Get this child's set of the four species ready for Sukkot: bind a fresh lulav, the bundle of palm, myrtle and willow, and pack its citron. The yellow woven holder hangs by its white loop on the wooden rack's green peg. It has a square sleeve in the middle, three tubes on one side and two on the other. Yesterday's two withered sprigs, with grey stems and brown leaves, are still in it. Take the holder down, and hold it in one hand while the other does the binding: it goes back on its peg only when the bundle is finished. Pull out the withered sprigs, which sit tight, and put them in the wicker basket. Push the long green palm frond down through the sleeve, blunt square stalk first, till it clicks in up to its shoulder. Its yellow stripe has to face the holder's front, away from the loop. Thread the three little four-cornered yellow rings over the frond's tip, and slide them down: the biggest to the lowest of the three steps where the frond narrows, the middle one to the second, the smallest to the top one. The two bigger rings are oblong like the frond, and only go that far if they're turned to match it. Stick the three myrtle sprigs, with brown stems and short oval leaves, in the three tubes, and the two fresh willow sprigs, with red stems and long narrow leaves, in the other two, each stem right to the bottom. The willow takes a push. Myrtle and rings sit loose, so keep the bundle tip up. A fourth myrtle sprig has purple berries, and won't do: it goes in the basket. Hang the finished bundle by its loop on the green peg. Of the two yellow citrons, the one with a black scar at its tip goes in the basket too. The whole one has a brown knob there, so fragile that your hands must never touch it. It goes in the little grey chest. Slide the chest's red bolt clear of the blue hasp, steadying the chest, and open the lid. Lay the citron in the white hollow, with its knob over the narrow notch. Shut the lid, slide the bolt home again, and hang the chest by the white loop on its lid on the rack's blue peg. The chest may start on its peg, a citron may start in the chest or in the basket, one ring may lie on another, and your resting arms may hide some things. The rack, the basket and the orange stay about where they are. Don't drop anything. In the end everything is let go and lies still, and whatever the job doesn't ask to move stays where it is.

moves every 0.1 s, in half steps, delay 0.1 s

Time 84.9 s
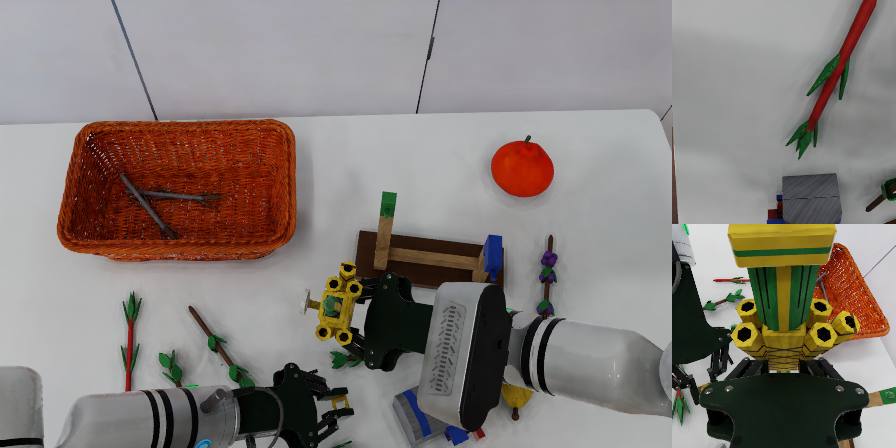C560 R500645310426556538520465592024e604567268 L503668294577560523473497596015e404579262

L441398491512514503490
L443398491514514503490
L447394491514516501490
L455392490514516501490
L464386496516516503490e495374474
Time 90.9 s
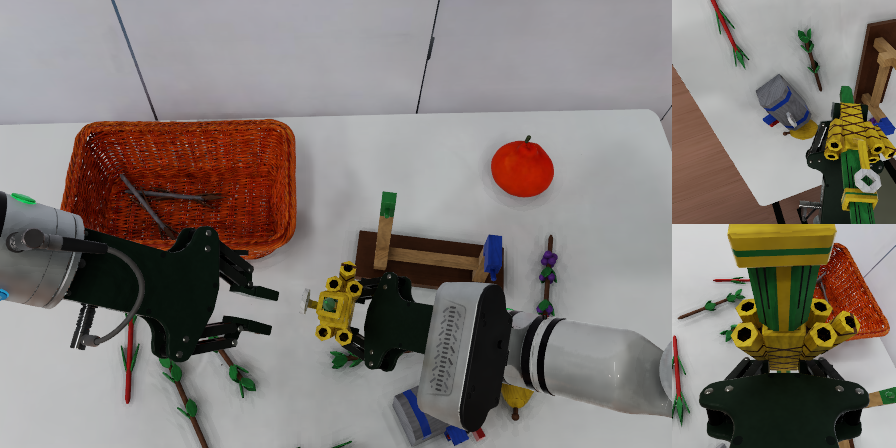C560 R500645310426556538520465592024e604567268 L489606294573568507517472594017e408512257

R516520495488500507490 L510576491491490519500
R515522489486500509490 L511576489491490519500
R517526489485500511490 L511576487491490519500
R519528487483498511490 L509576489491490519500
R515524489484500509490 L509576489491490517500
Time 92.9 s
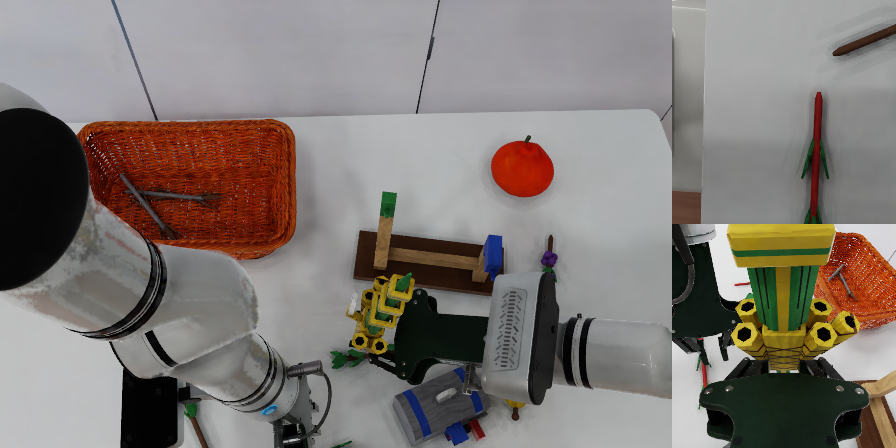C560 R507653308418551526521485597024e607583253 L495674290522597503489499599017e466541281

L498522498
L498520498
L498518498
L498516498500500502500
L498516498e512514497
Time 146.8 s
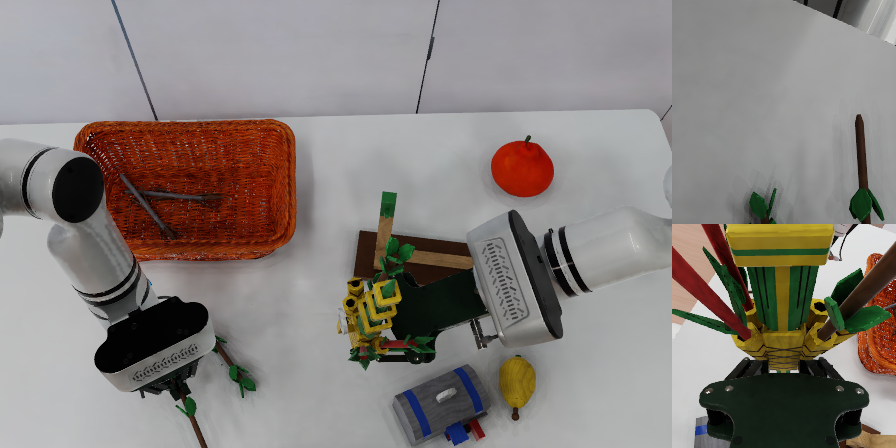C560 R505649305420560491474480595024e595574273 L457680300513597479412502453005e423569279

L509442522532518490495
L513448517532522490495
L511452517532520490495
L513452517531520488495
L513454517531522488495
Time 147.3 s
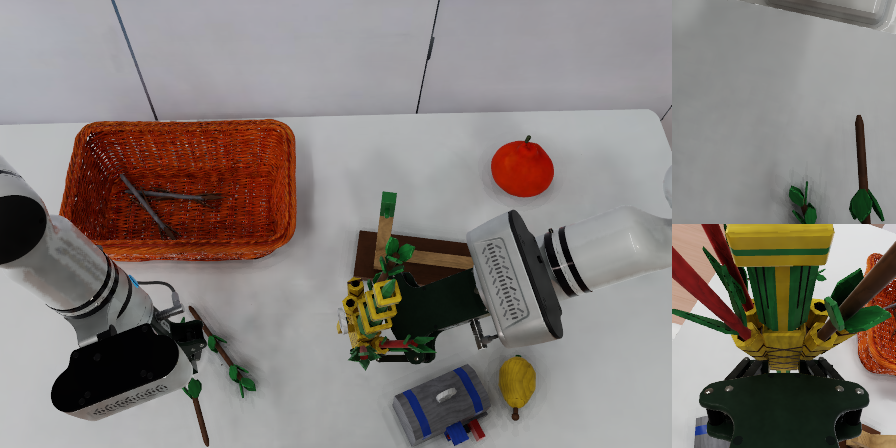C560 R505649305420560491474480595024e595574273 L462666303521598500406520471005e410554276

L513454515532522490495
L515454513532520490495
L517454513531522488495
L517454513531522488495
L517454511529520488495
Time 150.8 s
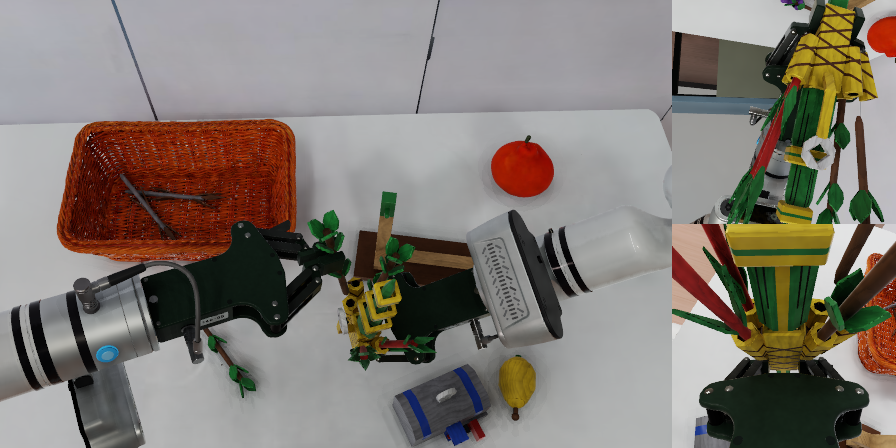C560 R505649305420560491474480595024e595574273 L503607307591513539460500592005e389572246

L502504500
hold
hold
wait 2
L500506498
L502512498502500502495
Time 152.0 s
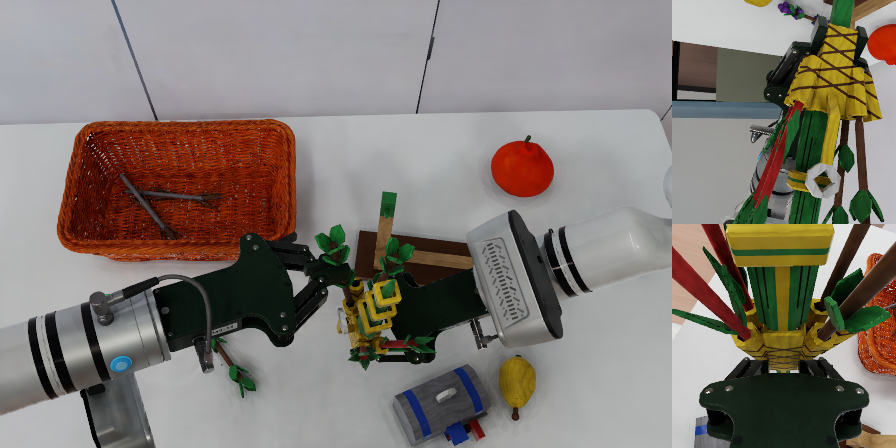C560 R505649305420560491474480595024e595574273 L503611307591514539460499592005e390575246

L502512500
L502512500
L502512500
L502512500
L502512500e502500508
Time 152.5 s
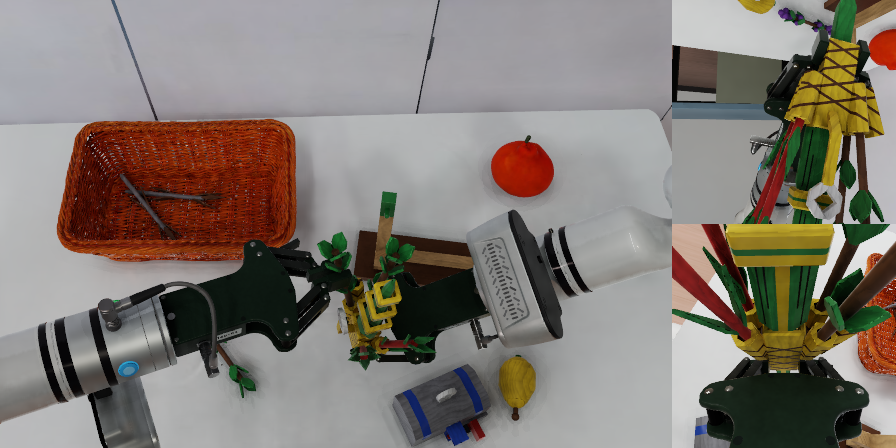C560 R505649305420560491474480595024e595574273 L504615307591514539460499592005e391577246

L502510500e502500508
L502508504
L502510502
L502512500
L502512500
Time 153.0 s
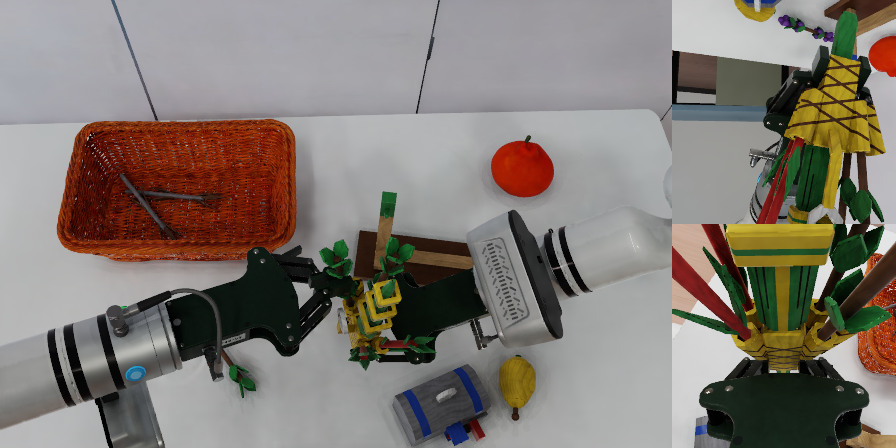C560 R505649305421560491474480595024e595574273 L504618307591514539460499592005e392579247

L502510500
L502506500
hold
hold
hold
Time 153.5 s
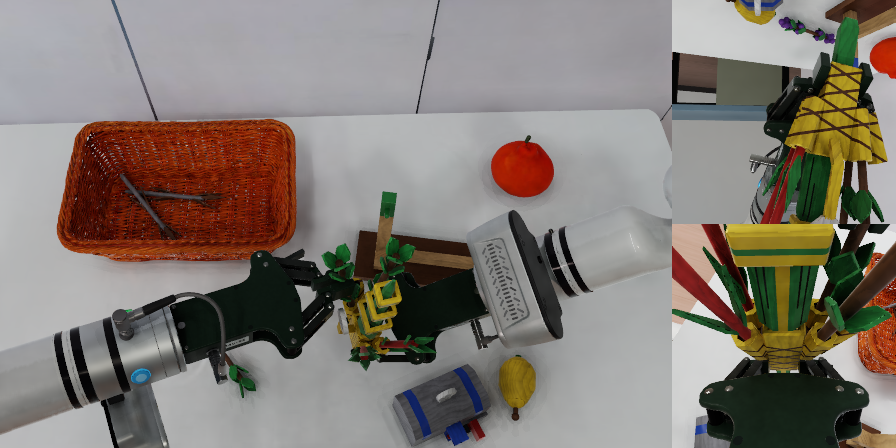C560 R505649305421560491474480595024e595574273 L505619307591513539460499592005e393580248

hold
L498502500500500502514
L498502500500500502508
L500500500500500500505
L502496500
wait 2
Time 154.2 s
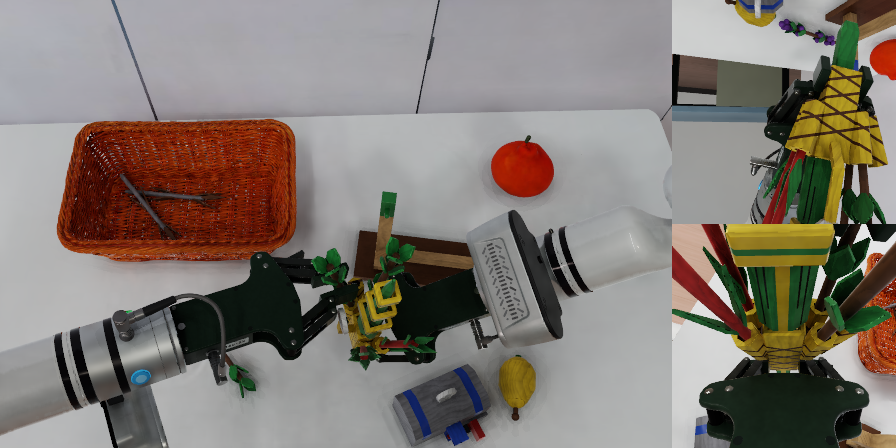C560 R505649305421560491474480595024e595574273 L505620307591514539460499592013e393580248

L477498491
L455498482
L437506475500502504500
L430508474500504506500
L449508487500502506500
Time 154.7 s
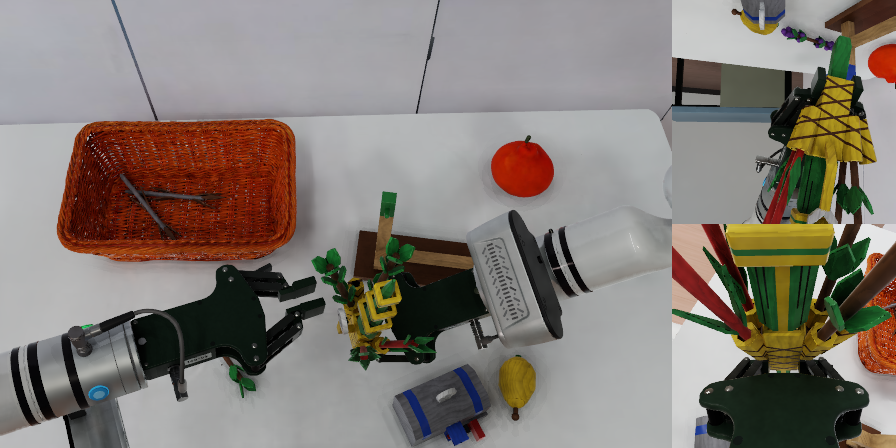C560 R505649305421560491474480595024e595574273 L496620303591514538462499592013e389575245

L466522498505508516506
L474536501507518526506
R484482501506496498490 L474542509510522532500e514436565
R470464502510490493490 L480536509510522532500e522436569
R464456502512488491490 L483530515510522532500
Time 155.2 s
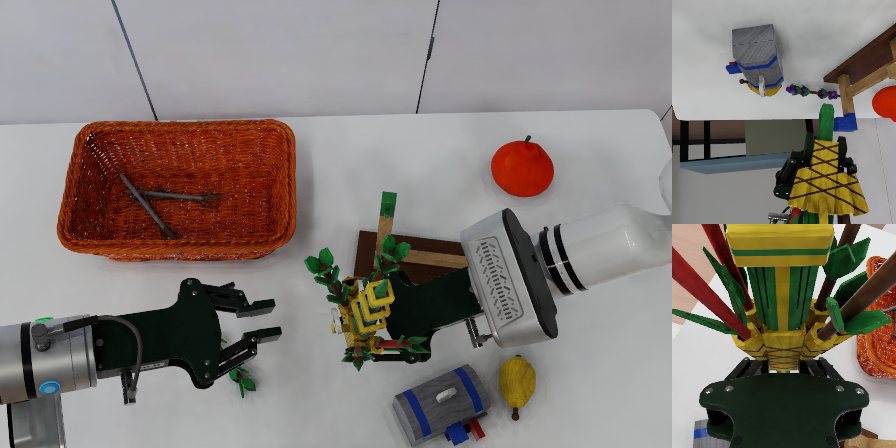C560 R503647305421561490472479594024e595572273 L488629302591530527475489596018e389564251

R468460506513488489490 L485532515510522532500
R482476503510492493490 L485534513510524532500
R496492504506498498490 L485534511510524530500
R504504504 L487532511510522530500
R504504502 L488534509510522530500e555450555
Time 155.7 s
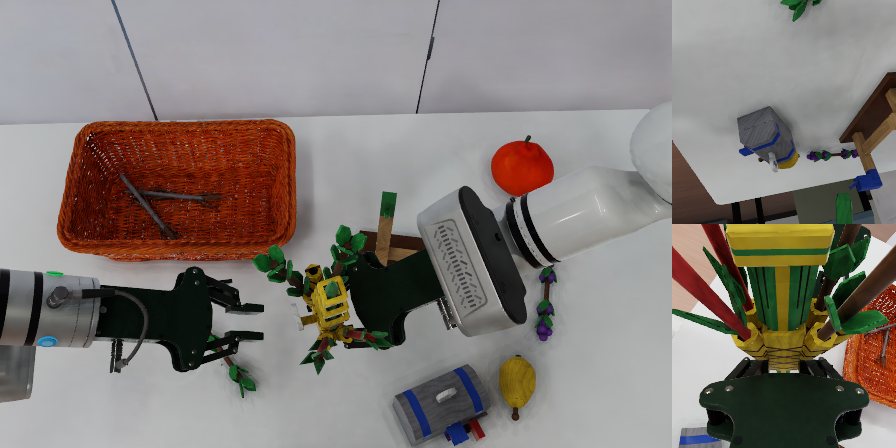C560 R497640305425565490466474590024e593565278 L483638304585551514496479598018e395554263

R504504502 L489534511510524532500e565448557
R504504502 L495524518510522530500
R504502502 L495528510510524530500
L486536507508524530500
L490534509508524530500e578470538
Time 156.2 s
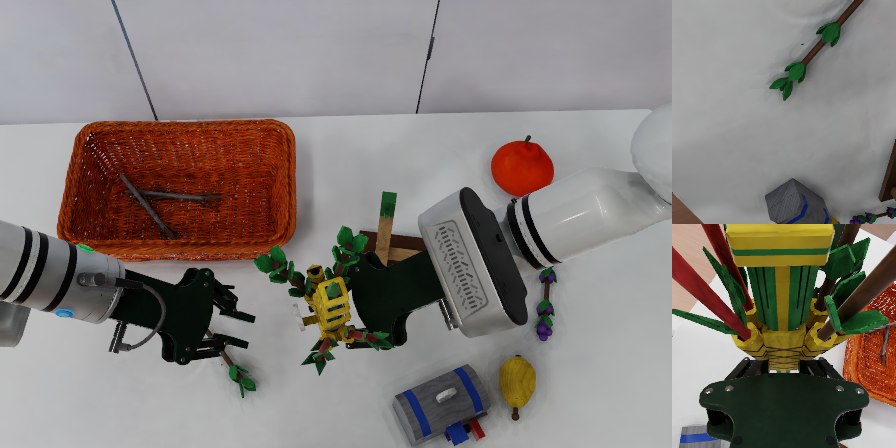C560 R497640305425565490466474590024e593565277 L478648306567574503524475594018e410543275

L490534509508524530500e586470537
L499528512510522528500
L495532510510524530500
L490536507508524532500
L492536506508524530500e599496517
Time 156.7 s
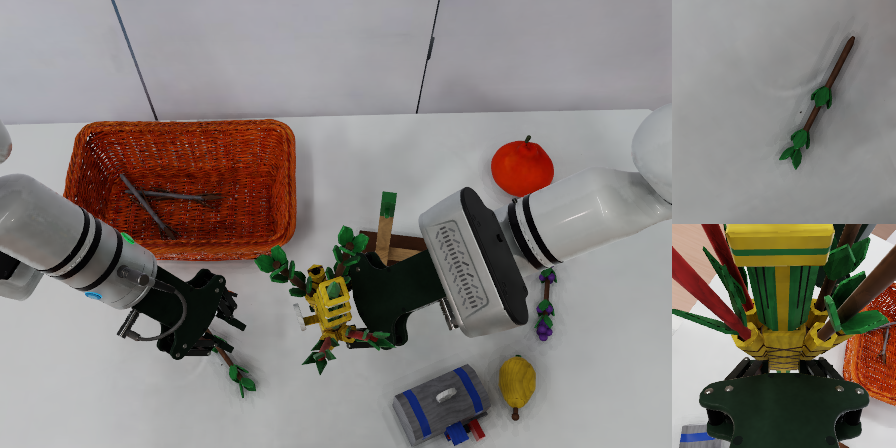C560 R498640305425565490466474590024e593565277 L474656308547588498545478586018e427538282

L490538507508524530500e605502512
L496536508508522530500
L494540506506524530500
L488542505506524530500
L488544503506524530500
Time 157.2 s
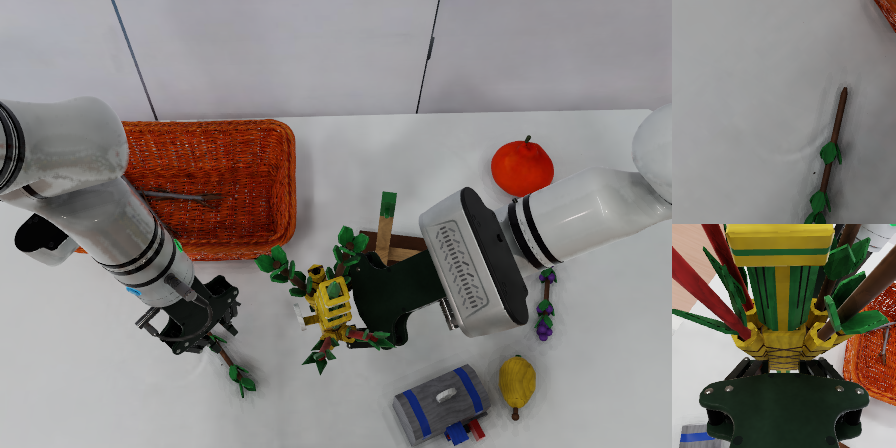C560 R498640305425565490466474590024e593565277 L469667311518598498567490573018e451540284

L490540501505520526500e585536485
L496530500505516518500e567532484
L506526498500508508500
L504524500
L500522498
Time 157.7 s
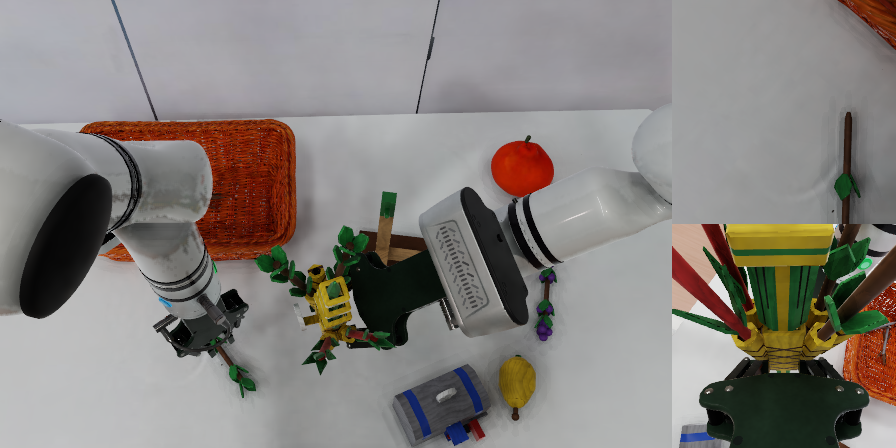C560 R498640305425565490466474590024e593565277 L467675312501600500577499564018e466547282

L498520494500500502500
L498516498
L500516498
L500516498500502502500
L500514498
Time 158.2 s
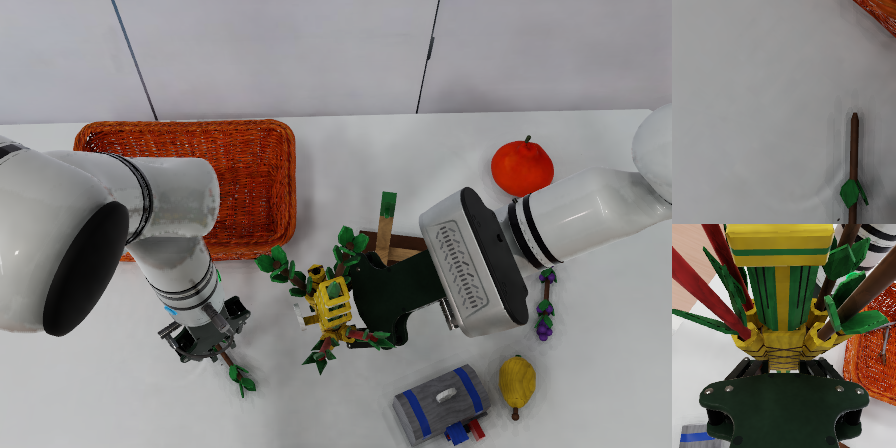C560 R498640305425565490466474590024e593565277 L467679312501600500577499564018e466551282

L500508498
hold
hold
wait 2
L500506498
L500512500
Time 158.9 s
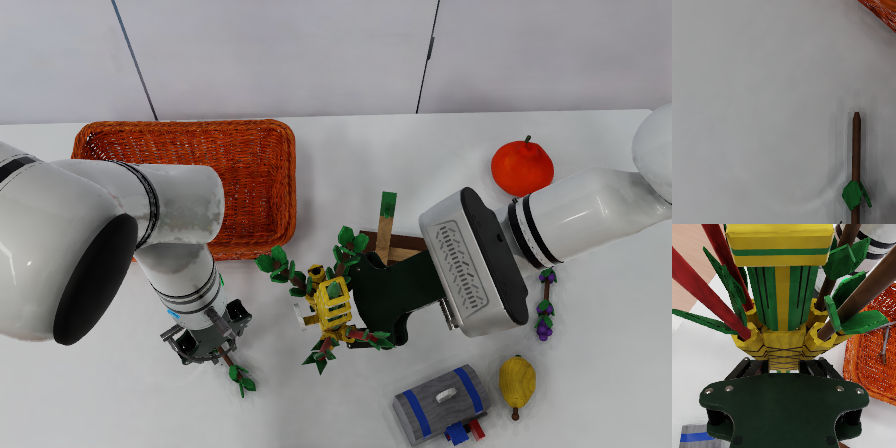C560 R498640305425565490466474590024e593565277 L467681312500600500578500563018e467553282

L500510502
L500510500
L500512500
L500510500
L500512500
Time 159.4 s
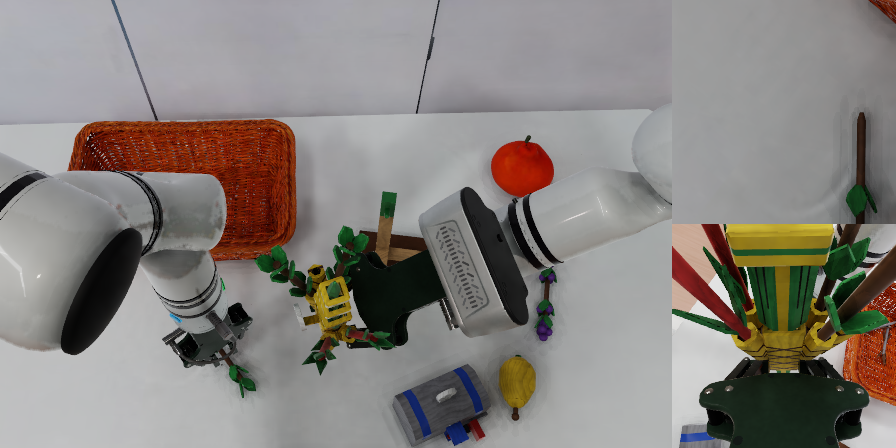C560 R498640305425565490466474590024e593565277 L467683312500600500578500563018e466556282

L500512502
L502510498
L502510500
L500514502
L500512500
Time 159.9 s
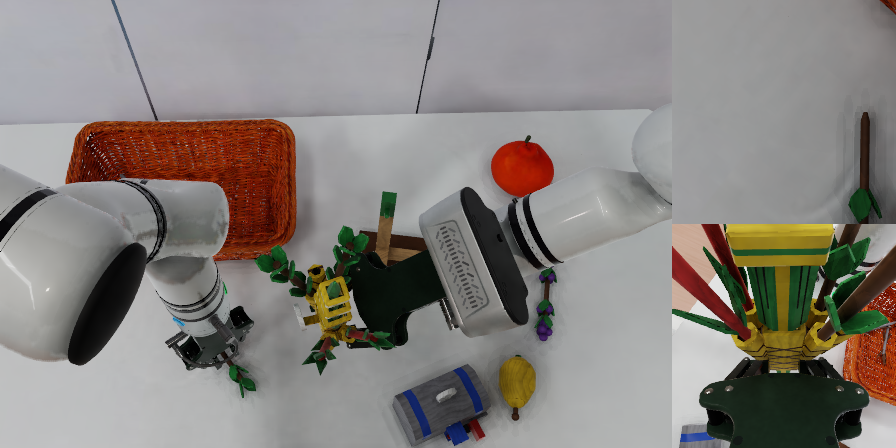C560 R498640305425565490466474590024e593565277 L467686312500600501578500563018e466559282

L500512498
L502512500
L500510498
L500506498
hold
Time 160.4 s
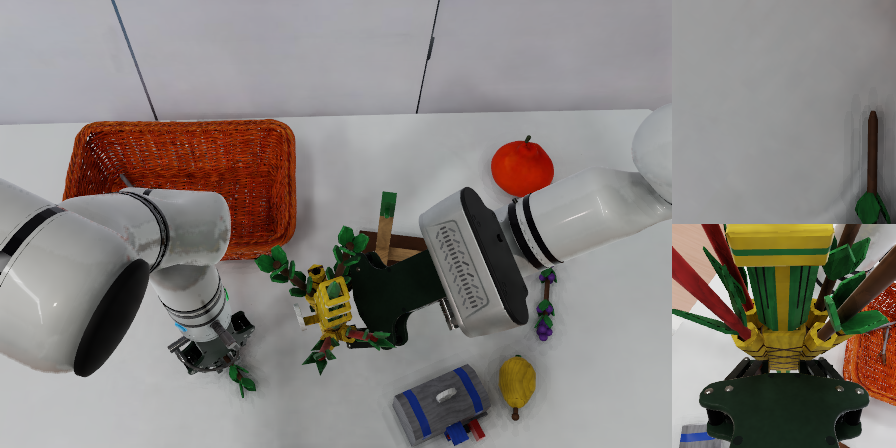C560 R498640305425565490466474590024e593565277 L467689312500600500578500563018e466562281

L502500502500500500481
L502500502500500500482
L502500502500500500491
L500500500500500500495
L500500500500500500495
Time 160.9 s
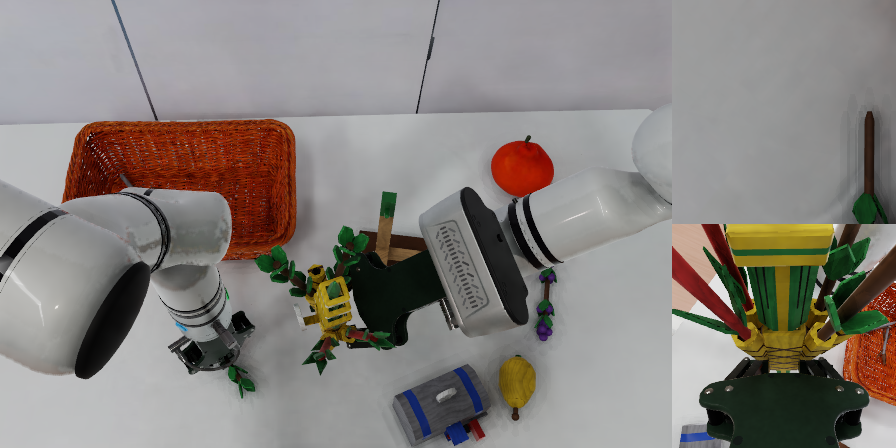C560 R498640305425565490466474590024e593565277 L467689312500600500578500563005e465561281

L500500500500500500495
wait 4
L500478500
L498456500
L503430510500496494495
L507416514497494488495
L509406518493488478495
L513404521490482470495
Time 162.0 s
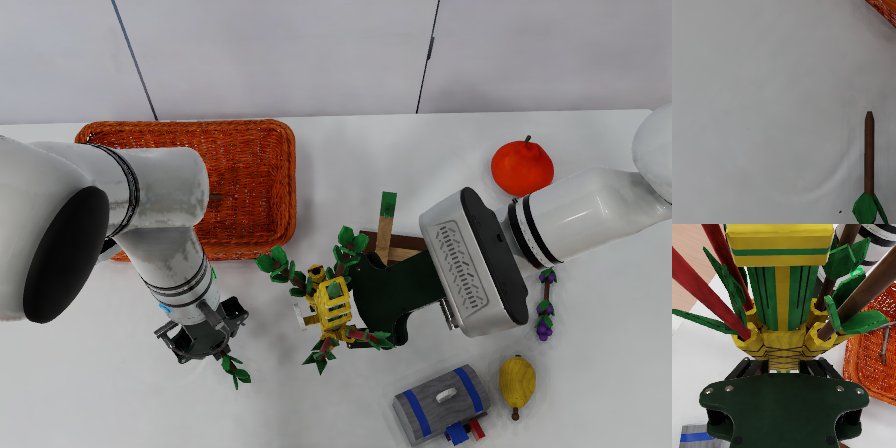C560 R498640305425565490466474590024e593565277 L468675311505600497577498564005e462550283

L509408522490478466495
L511412519490480466495
L509412520488480467495e440478501
L511412519488480467495e444488499
L515416515488482467495
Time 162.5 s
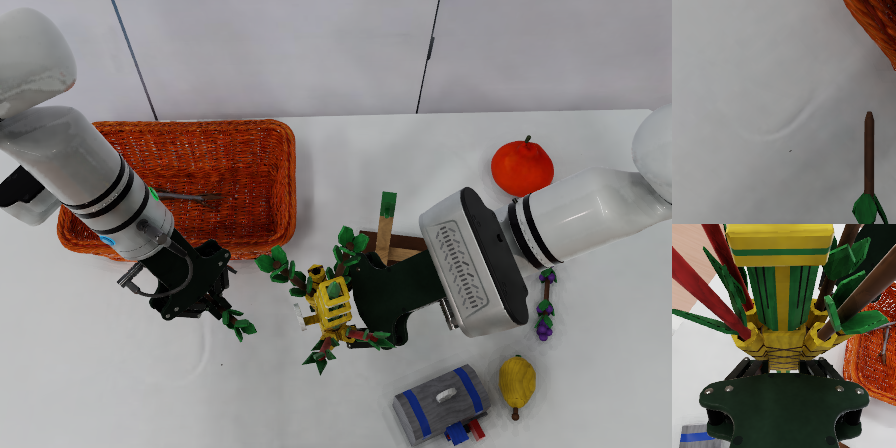C560 R498640305425565490466474590024e593565277 L471653315534594490563486576005e446540284

L515420513486482467495
L513424511486482467495
L514428507486482467495
L516430505486482469495
L516432505486482469495
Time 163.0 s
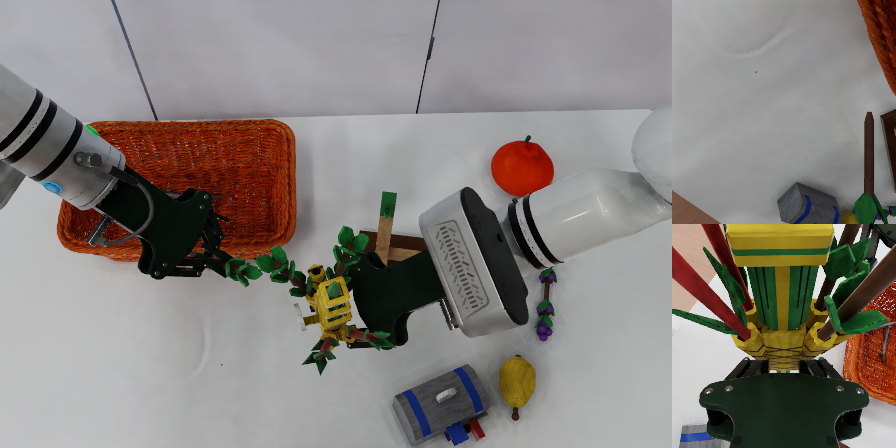C560 R498640305425565490466474590024e593565277 L475635317559580487547480586005e434542284

L518436505486482467495
L518440503484482467495
L518442499484484467495
L520444499484484469495
L520448499484484469495
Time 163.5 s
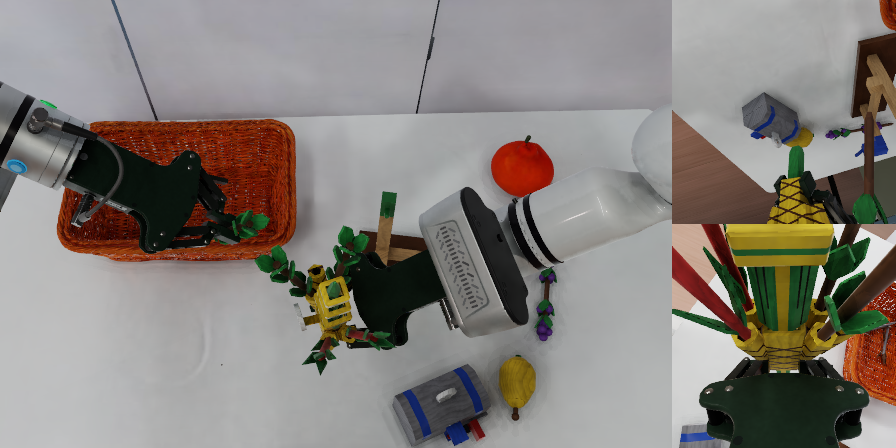C560 R498640305425565490466474590024e593565277 L481618318582556488526482595005e424548282

L522448499484484467495
L520452497482484467495
L520452497482484469495
L522452497484484469495
L522452499484482469495
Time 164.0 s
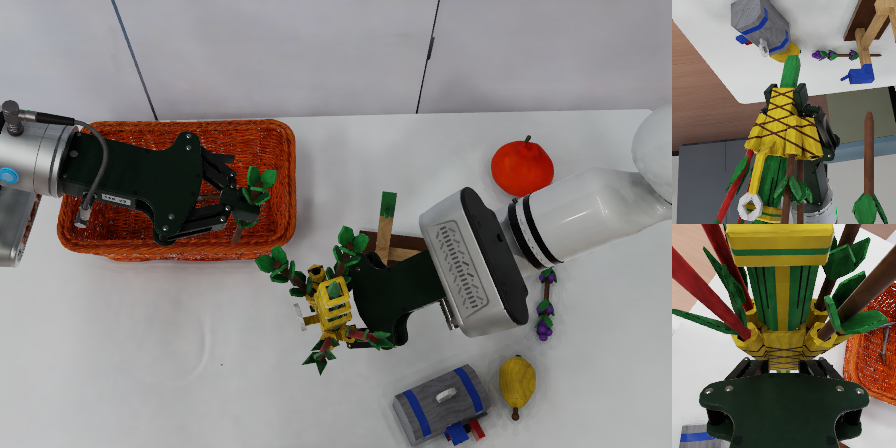C560 R498640305425565490466474590024e593565277 L487605317596529494509492599005e419551280

L520454499482482469495
L520452499482484469495
L520452499484484469495
L520452499484482469495
L518480499487486475495
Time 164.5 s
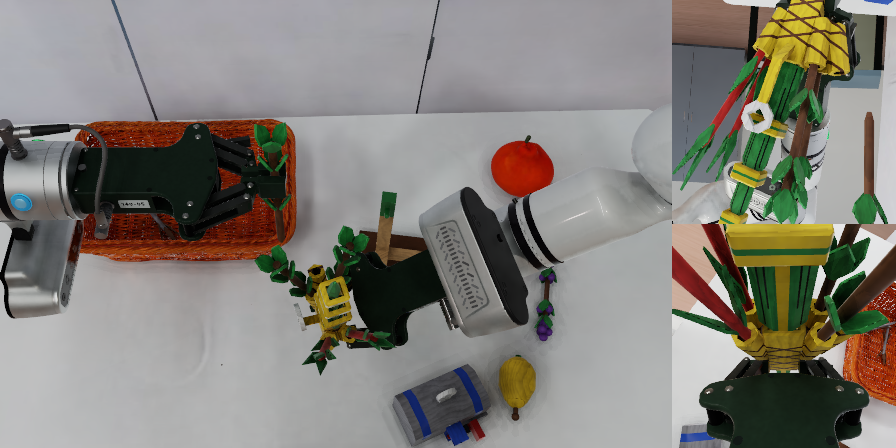C560 R498640305425565490466474590024e593565277 L493593315600501505495507600005e414552278

L516506497489490481495
L512524493493494490495
L508522496
L504516500
L502514500
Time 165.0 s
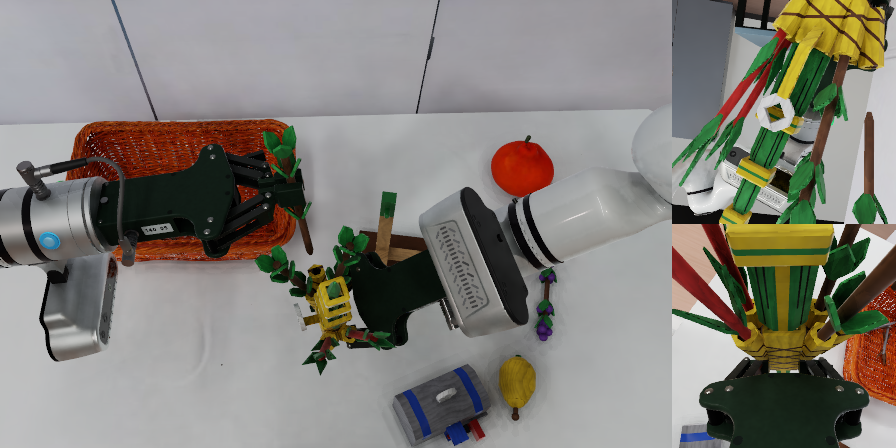C560 R498640305425565490466474590024e593565277 L496595314599491512490514599005e413558278

L502514500
L502514500
L502512498
L502508498
hold
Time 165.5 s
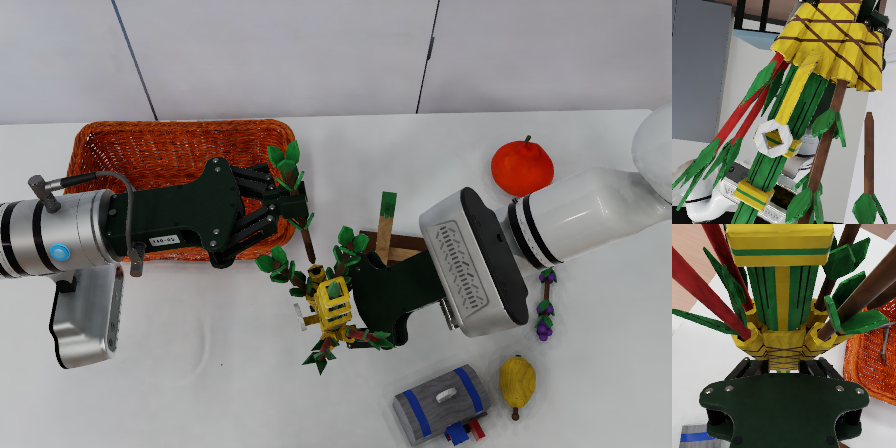C560 R498640305425565490466474590024e593565277 L496598314599491512489514598005e414561277

hold
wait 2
L502504502
L502510500
L502512500
L502512498
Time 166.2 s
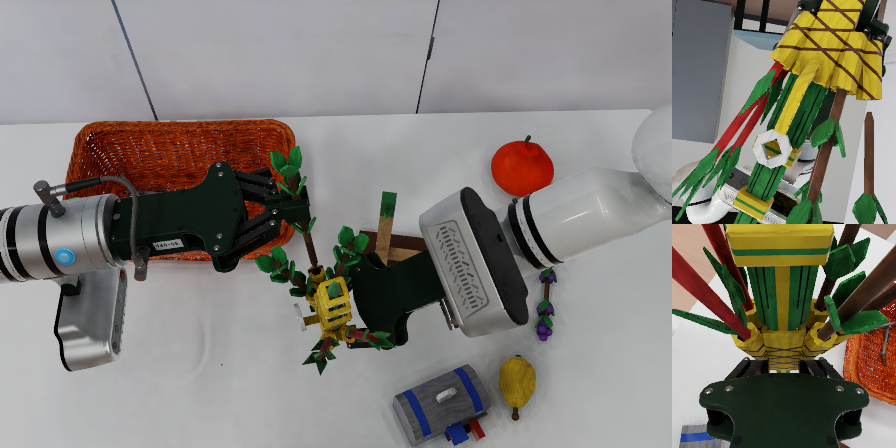C560 R498640305425565490466474590024e593565277 L497600314599491512489513599005e415563277

L502514498
L502512498
L502512498
L502512498
L502512498
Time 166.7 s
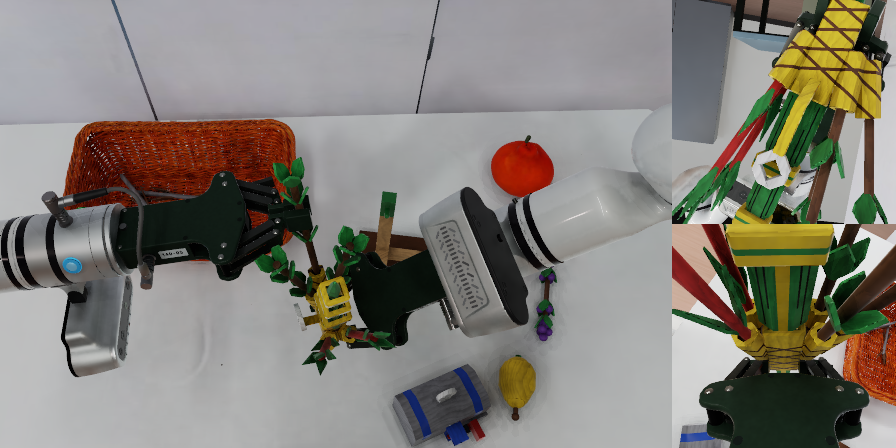C560 R498640305425565490466474590024e593565277 L497603314599491512489513598005e415565277

L502514498
L502514498
L502514498
L502514498
L504514498
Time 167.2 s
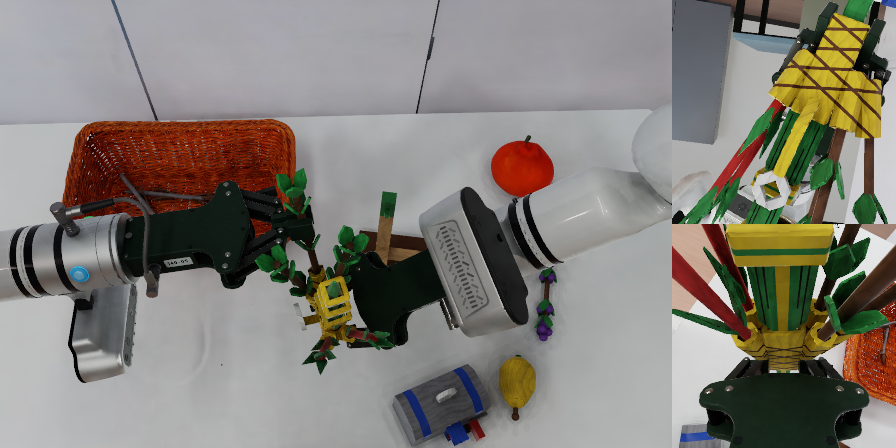C560 R498640305425565490466474590024e593565277 L497606314599490512489513599005e416569277

L504512498
L502514498
L502516498
L502514498
L502508498
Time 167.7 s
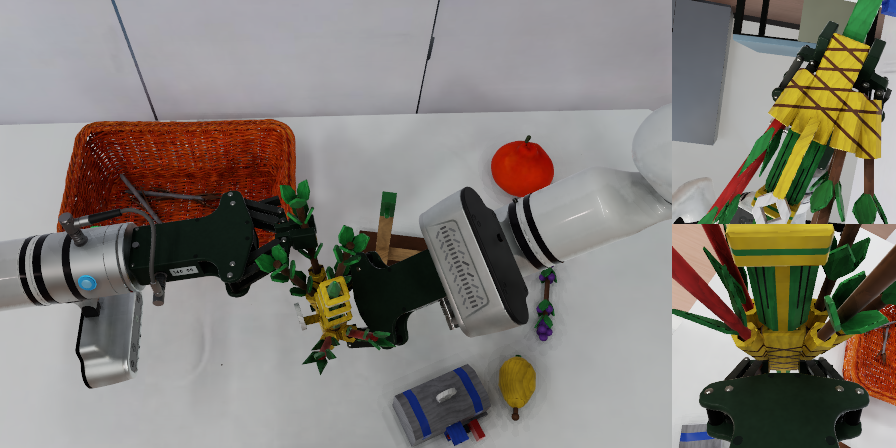C560 R498640305425565490466474590024e593565277 L498609313599490512489513599005e417572276

hold
hold
hold
L500502500500500502514
L500500500500500502507
L500500500500500502505
